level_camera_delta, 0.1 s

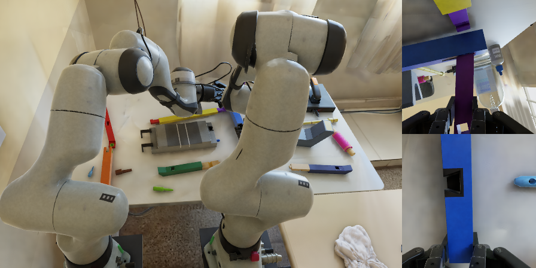R 256 901 784, -2 100 -2, 97 3 22, 31. L 201 809 974, 92 26 29, -23 -23 94, 26. Camera 922, 5 74 67, 100 -7 0

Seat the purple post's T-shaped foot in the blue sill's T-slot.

R500506523502503498469 L511513493496504499474
